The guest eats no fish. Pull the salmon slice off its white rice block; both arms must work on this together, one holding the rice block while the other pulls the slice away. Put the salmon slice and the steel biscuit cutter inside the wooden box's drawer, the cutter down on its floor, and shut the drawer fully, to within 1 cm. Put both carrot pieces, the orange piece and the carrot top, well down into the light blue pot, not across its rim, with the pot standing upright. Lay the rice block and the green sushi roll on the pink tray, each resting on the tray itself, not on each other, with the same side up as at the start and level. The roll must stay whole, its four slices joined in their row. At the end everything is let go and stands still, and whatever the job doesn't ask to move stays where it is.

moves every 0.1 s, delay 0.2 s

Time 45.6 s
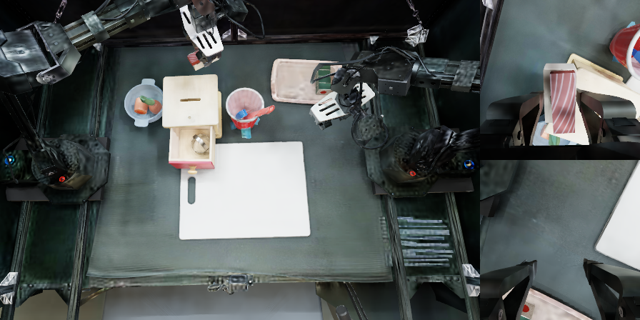C575 R563672320507598483590501543050 L478655358500600498455501589035

L504487426500497500490
L508496426500494500490
L510501427500492500490
L515509428500490500490
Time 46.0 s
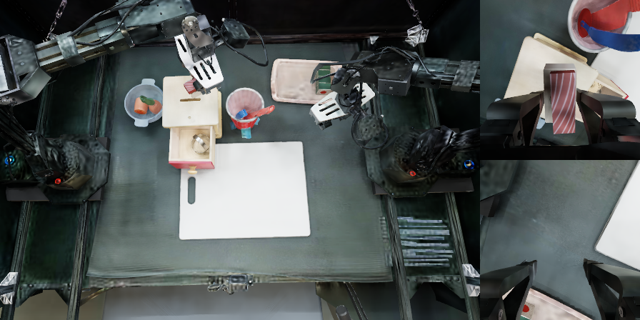C575 R563672320507598483590501543050 L479648333500600498452502587035

L518514431500489500490
L524522434500488500490
L528530437499488501490
L535537445500488501490
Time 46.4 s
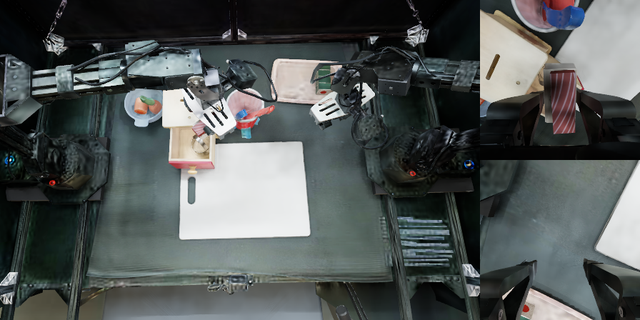C575 R563672320507598483590501543050 L485650308501600498440502580035

L542538450500488500490
L548542462500489500490
L551544471500491499490
L548541485500494499490
